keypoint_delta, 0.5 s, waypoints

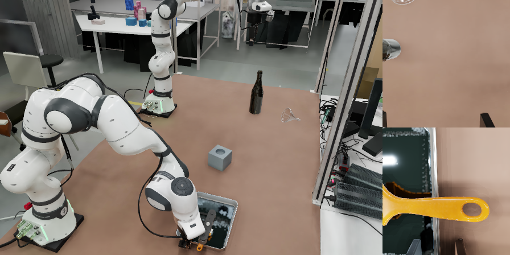R -6 999 741, 6 98 16, -33 18 -93, 38. L 329 492 1599, 3 100 -4, -30 -3 -95, 87. Camera 1018, 0 54 84, 100 0 0

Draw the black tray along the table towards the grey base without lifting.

R499500500497501496500499505
